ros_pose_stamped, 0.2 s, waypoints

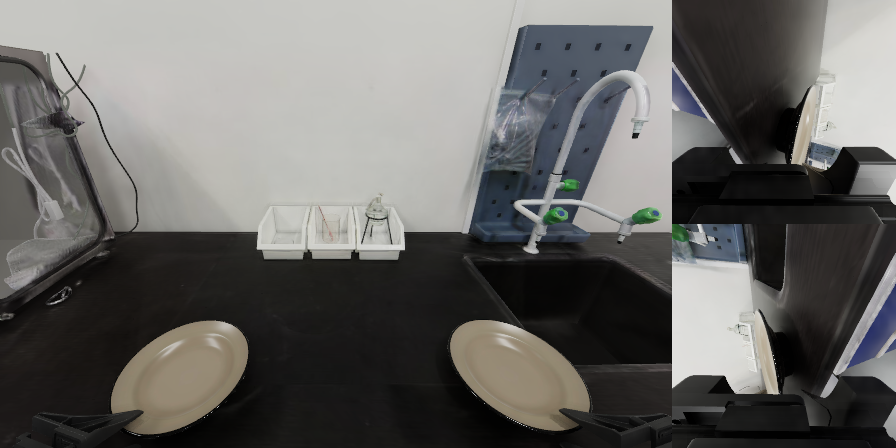R 316 -352 49, 89 22 -40, -40 -6 -92, 52. L 319 315 47, 87 -25 -42, 41 -8 91, 52. Camera 91 14 512, 90 -1 -44, -1 -100 1
right_pose: {position: {x: 0.3158, y: -0.3519, z: 0.0491}, orientation: {x: -0.649, y: 0.528, z: -0.329, w: 0.438}}
right_gripper: {position: 0.0516}
left_pose: {position: {x: 0.3191, y: 0.3152, z: 0.0472}, orientation: {x: 0.663, y: 0.518, z: 0.317, w: 0.438}}
left_gripper: {position: 0.0522}

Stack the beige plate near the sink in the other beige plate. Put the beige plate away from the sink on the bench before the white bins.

right_pose: {position: {x: 0.3287, y: -0.3516, z: 0.0473}, orientation: {x: -0.650, y: 0.527, z: -0.336, w: 0.433}}
left_pose: {position: {x: 0.3320, y: 0.3151, z: 0.0460}, orientation: {x: 0.664, y: 0.513, z: 0.328, w: 0.434}}
left_gripper: {position: 0.0518}
